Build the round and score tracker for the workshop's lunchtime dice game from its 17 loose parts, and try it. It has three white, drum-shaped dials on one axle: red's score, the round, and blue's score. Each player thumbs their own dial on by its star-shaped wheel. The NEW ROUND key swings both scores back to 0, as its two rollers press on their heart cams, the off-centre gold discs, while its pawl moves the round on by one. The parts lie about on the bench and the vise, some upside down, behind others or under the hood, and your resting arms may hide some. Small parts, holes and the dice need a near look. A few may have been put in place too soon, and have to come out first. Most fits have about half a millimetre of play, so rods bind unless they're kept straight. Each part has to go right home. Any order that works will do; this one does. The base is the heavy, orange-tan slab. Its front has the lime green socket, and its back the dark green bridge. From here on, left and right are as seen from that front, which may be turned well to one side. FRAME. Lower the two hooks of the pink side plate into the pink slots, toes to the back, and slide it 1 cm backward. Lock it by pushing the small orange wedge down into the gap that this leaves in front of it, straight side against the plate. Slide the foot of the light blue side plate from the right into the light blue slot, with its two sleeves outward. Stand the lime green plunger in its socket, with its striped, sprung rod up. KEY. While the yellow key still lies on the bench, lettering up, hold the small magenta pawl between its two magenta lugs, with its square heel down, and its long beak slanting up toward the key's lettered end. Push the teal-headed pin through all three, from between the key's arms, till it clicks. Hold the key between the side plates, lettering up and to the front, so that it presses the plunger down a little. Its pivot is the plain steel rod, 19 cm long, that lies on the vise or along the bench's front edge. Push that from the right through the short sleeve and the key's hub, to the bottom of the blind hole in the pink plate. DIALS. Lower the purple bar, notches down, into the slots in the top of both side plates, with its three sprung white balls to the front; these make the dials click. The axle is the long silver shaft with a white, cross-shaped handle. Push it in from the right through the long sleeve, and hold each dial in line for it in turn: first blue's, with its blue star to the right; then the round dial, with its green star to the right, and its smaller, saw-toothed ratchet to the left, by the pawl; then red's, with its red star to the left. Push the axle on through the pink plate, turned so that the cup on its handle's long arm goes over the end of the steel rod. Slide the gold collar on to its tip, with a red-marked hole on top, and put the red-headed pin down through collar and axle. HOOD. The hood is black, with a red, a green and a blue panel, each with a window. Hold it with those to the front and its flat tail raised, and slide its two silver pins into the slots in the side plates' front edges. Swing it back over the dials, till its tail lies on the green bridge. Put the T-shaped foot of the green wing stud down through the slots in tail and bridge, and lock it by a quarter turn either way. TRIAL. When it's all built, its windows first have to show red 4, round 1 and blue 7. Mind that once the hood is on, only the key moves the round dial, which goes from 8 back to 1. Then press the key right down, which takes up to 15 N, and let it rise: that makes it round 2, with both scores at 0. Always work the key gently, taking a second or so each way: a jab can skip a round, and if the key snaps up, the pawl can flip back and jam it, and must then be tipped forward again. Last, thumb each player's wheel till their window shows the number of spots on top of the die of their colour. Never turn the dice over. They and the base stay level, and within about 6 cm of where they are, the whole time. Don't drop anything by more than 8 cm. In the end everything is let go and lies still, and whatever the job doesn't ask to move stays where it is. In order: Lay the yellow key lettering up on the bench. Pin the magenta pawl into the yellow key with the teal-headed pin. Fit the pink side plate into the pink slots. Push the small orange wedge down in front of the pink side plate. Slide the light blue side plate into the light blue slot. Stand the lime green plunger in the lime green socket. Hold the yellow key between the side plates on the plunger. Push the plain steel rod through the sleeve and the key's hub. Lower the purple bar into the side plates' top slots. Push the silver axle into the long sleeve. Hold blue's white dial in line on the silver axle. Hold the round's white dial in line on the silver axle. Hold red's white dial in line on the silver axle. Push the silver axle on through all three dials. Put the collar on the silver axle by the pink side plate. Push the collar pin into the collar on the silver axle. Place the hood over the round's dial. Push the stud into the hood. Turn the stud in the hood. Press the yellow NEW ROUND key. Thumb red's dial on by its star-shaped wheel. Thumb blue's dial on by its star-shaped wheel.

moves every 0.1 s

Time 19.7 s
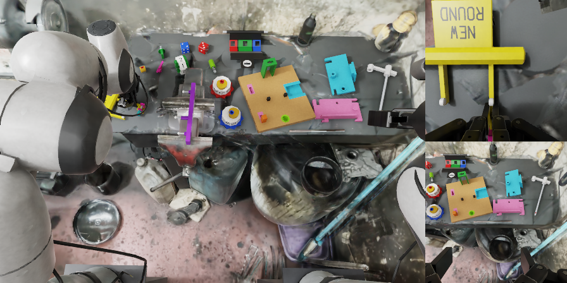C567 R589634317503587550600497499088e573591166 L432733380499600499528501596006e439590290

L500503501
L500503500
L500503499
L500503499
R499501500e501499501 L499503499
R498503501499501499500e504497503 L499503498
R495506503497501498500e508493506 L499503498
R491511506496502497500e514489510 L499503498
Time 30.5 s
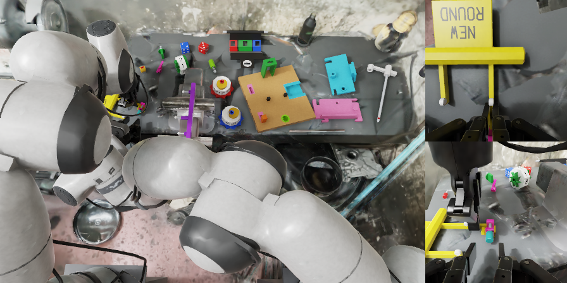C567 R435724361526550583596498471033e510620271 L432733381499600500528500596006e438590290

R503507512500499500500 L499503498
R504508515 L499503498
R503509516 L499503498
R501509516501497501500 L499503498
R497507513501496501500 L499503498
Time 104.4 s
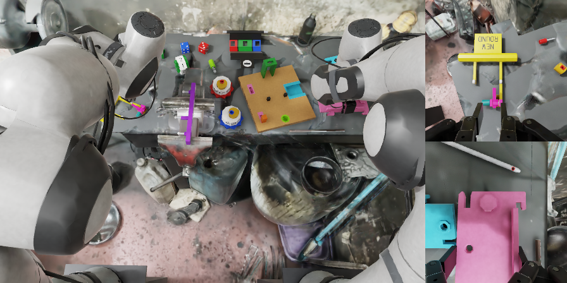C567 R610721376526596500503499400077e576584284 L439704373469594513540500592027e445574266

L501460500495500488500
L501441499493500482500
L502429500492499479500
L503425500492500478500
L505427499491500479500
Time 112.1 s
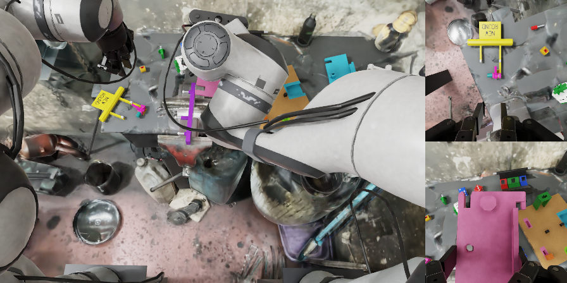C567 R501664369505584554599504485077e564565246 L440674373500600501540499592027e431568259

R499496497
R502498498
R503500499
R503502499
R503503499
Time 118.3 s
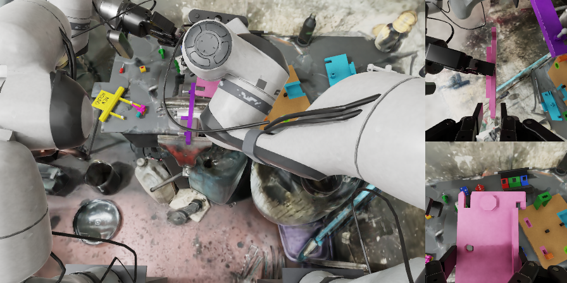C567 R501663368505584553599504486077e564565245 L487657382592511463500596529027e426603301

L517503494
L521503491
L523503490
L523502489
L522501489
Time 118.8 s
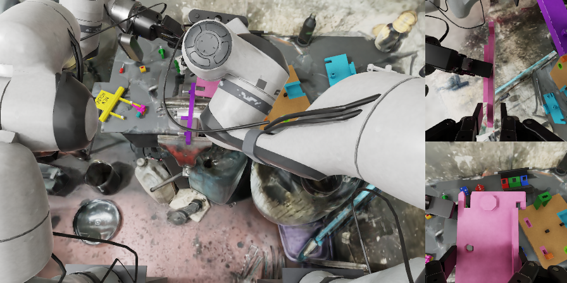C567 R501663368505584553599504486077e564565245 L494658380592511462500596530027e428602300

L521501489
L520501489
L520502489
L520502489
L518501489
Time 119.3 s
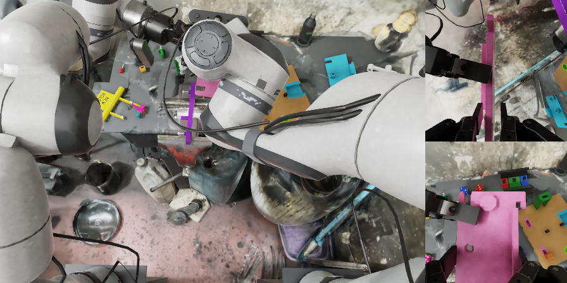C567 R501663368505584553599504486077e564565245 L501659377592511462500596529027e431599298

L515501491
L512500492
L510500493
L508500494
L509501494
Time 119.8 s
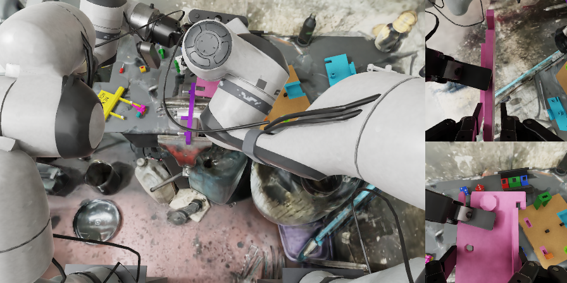C567 R501663368505584553599504486077e564565245 L506659375592511462500596529027e433598297

L509501495
L509501495
L507500496
L504500497
L502500497
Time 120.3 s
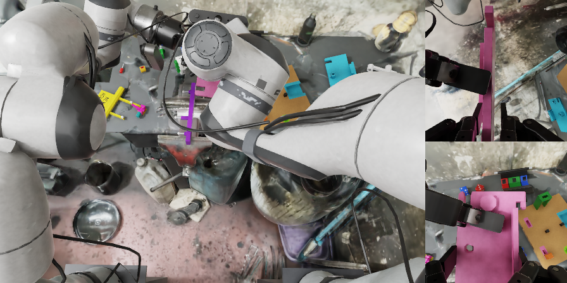C567 R501663368505584553599504486077e564565245 L508659374592511462500596529027e433597296

L501500498
L501500498
hold
hold
hold
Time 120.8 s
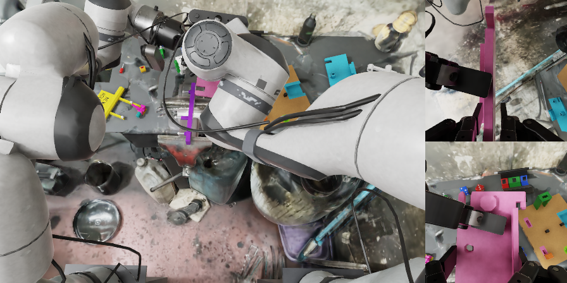C567 R501663368505584553599504486077e564565245 L508659373592511463500595530027e434596296

hold
hold
L499500501501501501474
L500500500500501500474
L500500500500501500477
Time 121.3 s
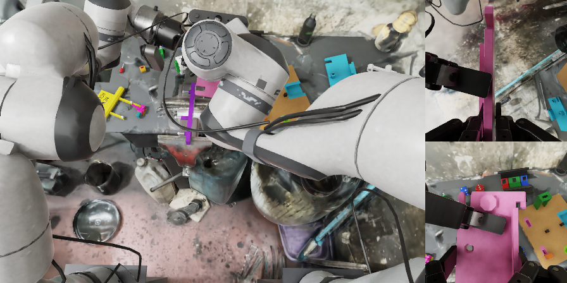C567 R501663368505584553599504486077e564565245 L508659374592512463500595530012e434596295

L500500500500501500487
L500500500500501500491
L500500500500501500491
L500500500500501500491
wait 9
R499500500500500500514
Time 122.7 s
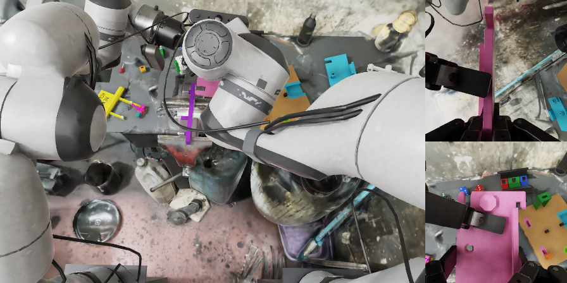C567 R501663368505584553599504485077e565565245 L508659374592512462500595531009e434596296

R499500500500500500512
R499500500500500500512
R500500500500500500506
hold
L498501499
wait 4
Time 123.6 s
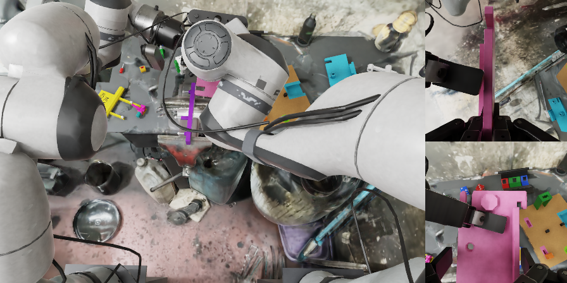C567 R501663368505584553599504486088e565564245 L508659374592512462500595531009e434597296

hold
R501498500
R501496499
R500480488
R500464478
R498454471
R497451466
R498466472
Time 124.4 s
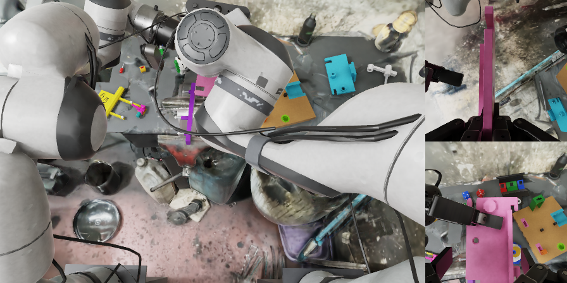C567 R500650363506583555598504483088e568563238 L508659374592512462500595530009e434597296

R499483480498497500500
R500498487497497500500
R500506491497497499500
R499507492497497499500
R499505493498497500500
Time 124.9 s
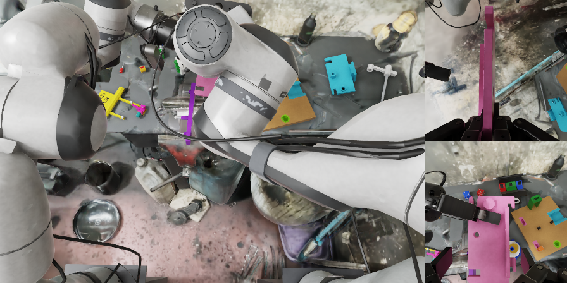C567 R501648360506584554599503484088e570562234 L508659374592512462500595530009e434597296

R498503495
R498500496
R498498497
R498498498
R499498499
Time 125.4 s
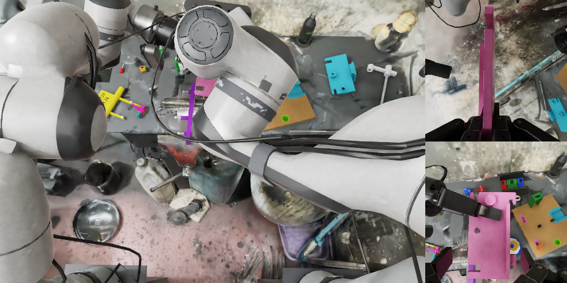C567 R501648359505584553599503486088e570562234 L508659374592512462500595530009e434597296

hold
hold
hold
hold
R499501502
hold
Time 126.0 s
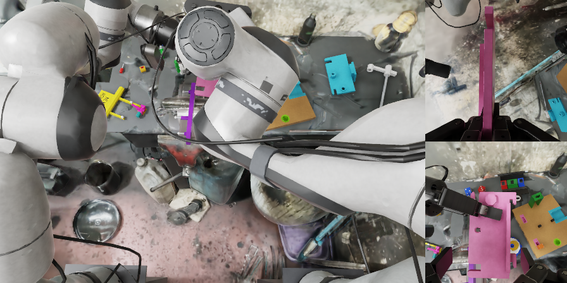C567 R500648359505584554599503486088e571562234 L508659374592512462500595530009e434597296

hold
hold
hold
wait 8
R514503502500500500460
R529505504500500500460
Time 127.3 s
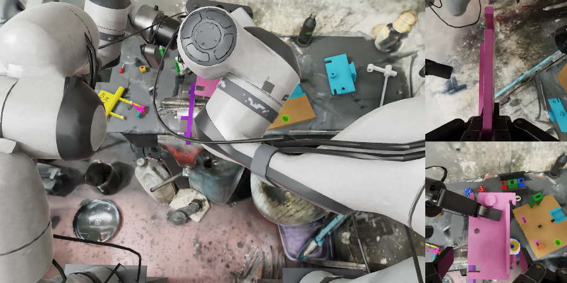C567 R502649359504584554599504486081e571562234 L508659374592512462500595530009e434597296

R540507504500500500460
R546510503499498499461
R546511500498497499471
R540512497494494499481
R534513495492492498491
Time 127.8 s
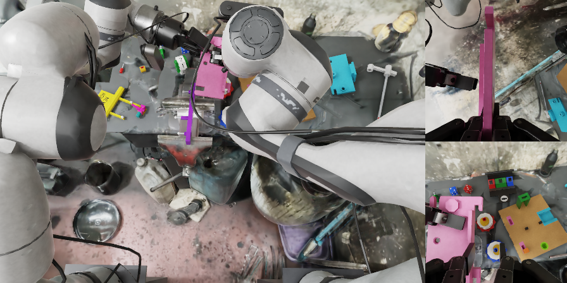C567 R518654363504586550599503487036e574562233 L508659374592512462500595530009e434597296

R532518495489490498500
R532523496487488498500
R522518496489490498500
R520524497489490498500
R518530497488490497500
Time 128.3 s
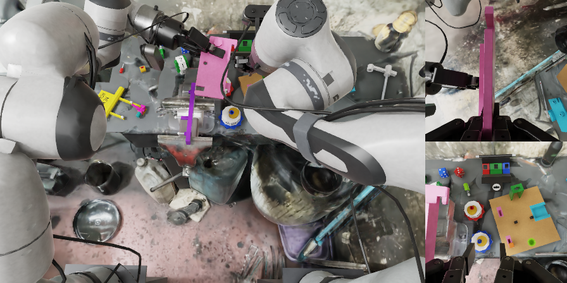C567 R530662363500592540600501498036e576562235 L508659374592512462500595530009e434597296

R520536496486489496500
R520541497486489496500
R519543498486490496500
R516543499486490496500
R513544501487490496500
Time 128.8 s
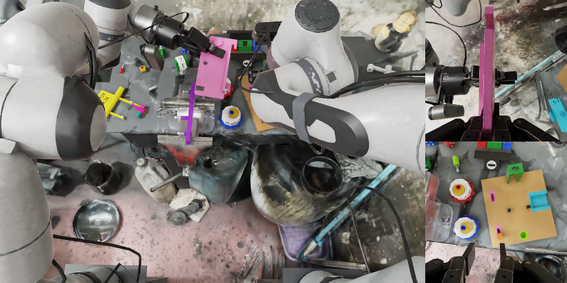C567 R539678362499597526600498509036e572564243 L508659374592512462500595530009e434597296

R510545502487491496500
R507540502488492497500
R505541503489492497500
R504542503489492497500
R502530503491494497500
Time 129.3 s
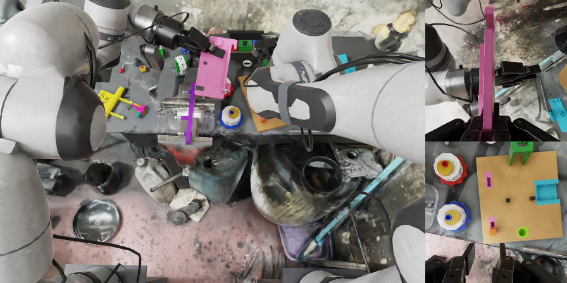C567 R543694362500599514598497518036e566567254 L508659374592512462500595530009e434597296

R502531503492494498500
R500529503492494498500
R499526502493495499500
R498525502493496499500
R496522502494496499500
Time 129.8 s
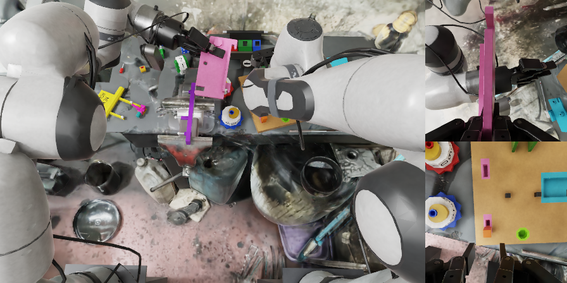C567 R545705362501600508597497523036e562571262 L508659374592512462500595530009e434597296

R495518502494496499500
R494514502495497500500
R494511502496497500500
R494509502496497500500
R494508501496497500500
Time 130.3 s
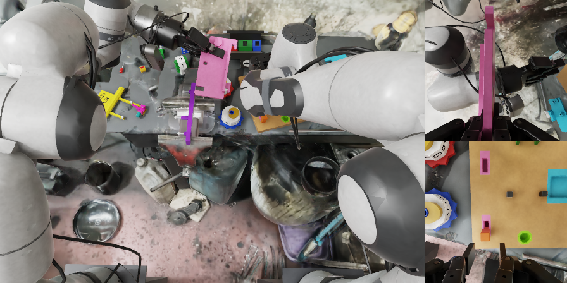C567 R545711362502600505597496526036e559574267 L508659374592512462500595530009e434597296

R494508501496498501500
R494508501496498501500
R494506501497498501500
R494503501497498500500
R494500501497498500500
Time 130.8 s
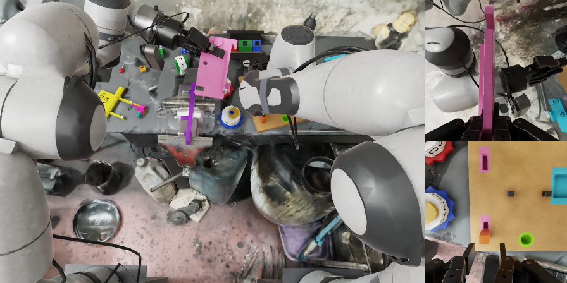C567 R545714362502600503596497526036e558575269 L508659374592512462500595530009e434597296

R493499501
R494498500
R494498499
R495499499
R497499499
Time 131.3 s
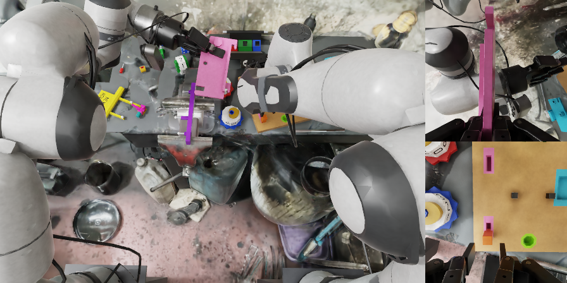C567 R544714363502600502596497528036e558575269 L508659374592512462500595530009e434597296

hold
hold
hold
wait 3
R500505500
R500510500
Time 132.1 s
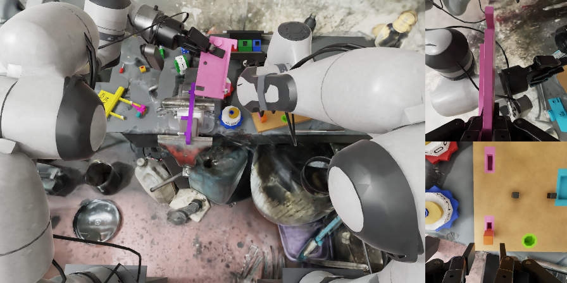C567 R544714362502600501596498528036e558576270 L508659374592512462500595530009e434597296

R500514500
R500517502
R500518504
R499517506
R500513507503500501500
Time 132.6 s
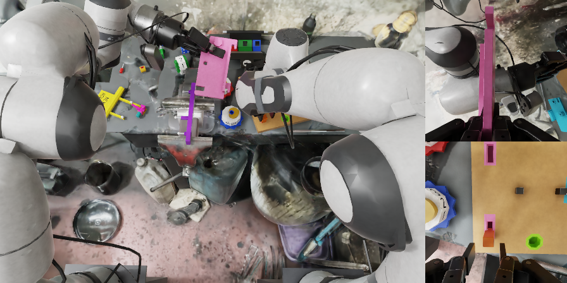C567 R544719361502600498596498528036e557578272 L508659374592512462500595530009e434597296

R500512507503500501500
R500510507504500500500
R500509506504500500500
R500509506503500500500
R500510505503500500500
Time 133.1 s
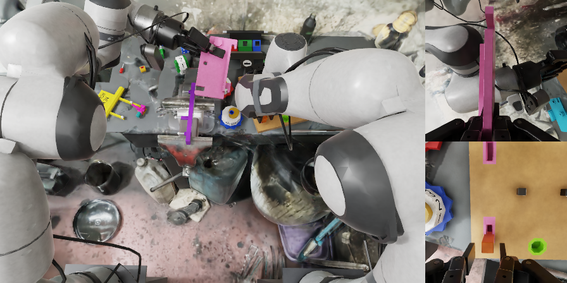C567 R544723361502600498596499528036e556579274 L508659374592512462500595530009e434597296

R500510506503500500500
R500507506503500500500
R500505506503500500500
R500502506504500500500
R500501506504500500500
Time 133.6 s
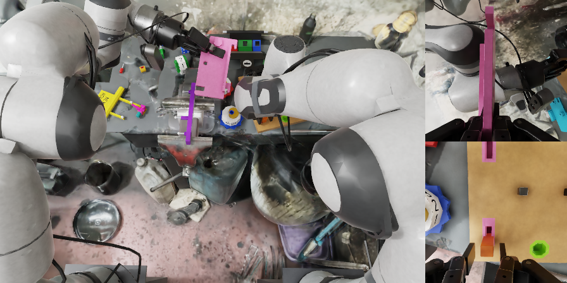C567 R544725361502600498596498528036e556580275 L508659374592512462500595530009e434597296

R500501506504500500500
R500501505503500500500
R500501503
hold
hold
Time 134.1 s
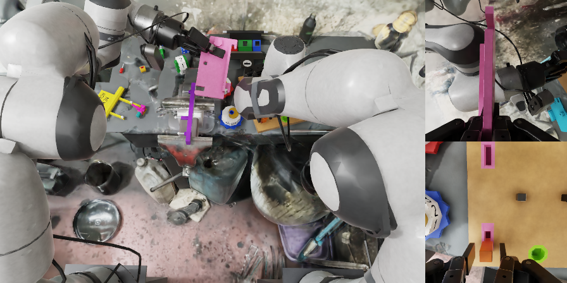C567 R543725363502600501596498528036e555581276 L508659374592512462500595530009e434597296

hold
R501500498
R500500498
hold
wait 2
R500499499500500500464
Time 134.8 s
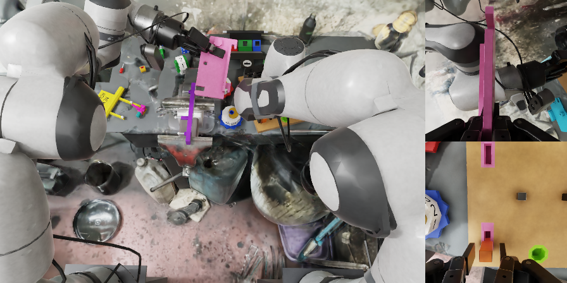C567 R544725363502600501596498528035e555581276 L508659374592512462500595530009e434597296

R500499499500500500464
R500499499500500500467
R500499500500500500477
R500499500500500500483
R500499500500500500484
R500499500500500500484
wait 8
R500495500
R500491499
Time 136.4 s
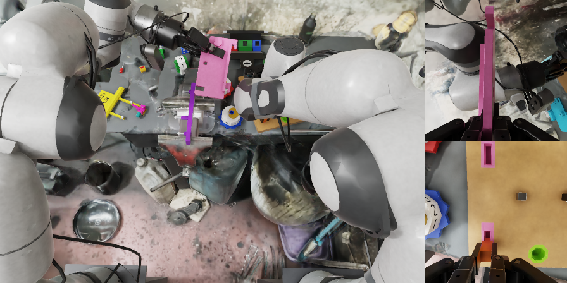C567 R544725363502600501596498528017e556580276 L508659374592512462500595530009e434597296

R500488499
R501486498
R501485497
R501485496
R502485494
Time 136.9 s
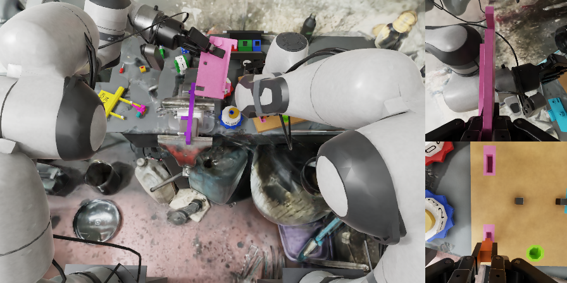C567 R543721364501600503596498528017e557579274 L508659374592512462500595530009e434597296

R503485493
R504489493
R504493493497501499490
R505497494497501498490
R505499494497501498490
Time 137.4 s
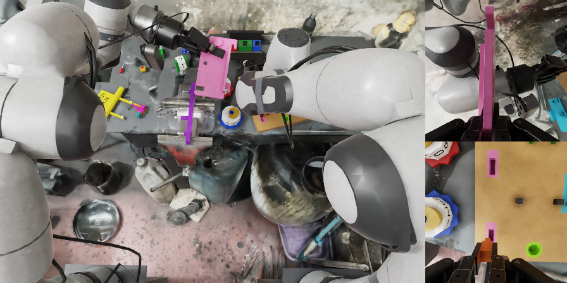C567 R542718364500600503596499529017e558577272 L508659374592512462500595530009e434597296

R505500494498501498490
R505500494498501498490
R504499496
R503498497
R501498499
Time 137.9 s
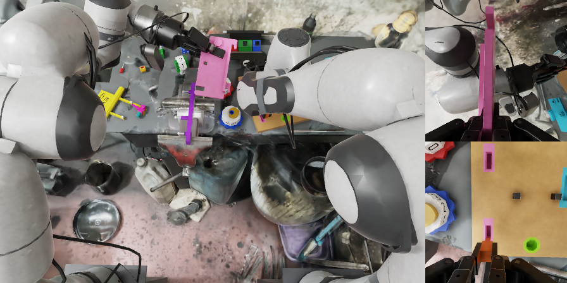C567 R544718363502600502596498528017e558577272 L508659374592512462500595530009e434597296

hold
hold
hold
hold
hold
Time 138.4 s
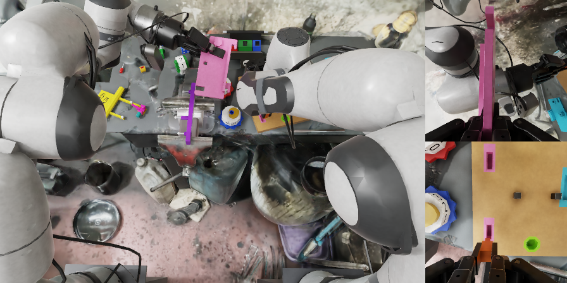C567 R544717363502600502596498528017e558577271 L508659374592512462500595530009e434597296

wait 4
R512500493
R525499485
R527499485
R533497482
R536496481502498501490
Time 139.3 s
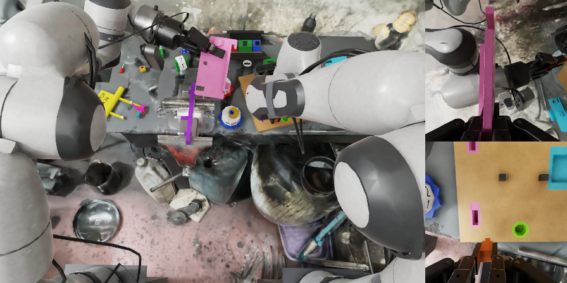C567 R552718357503600499597497526017e560575269 L508659374592512462500595530009e434597296

R530496485503497501490
R532497483503497502490
R534497482503497502490
R530497485503497502490
R534497484503497501490
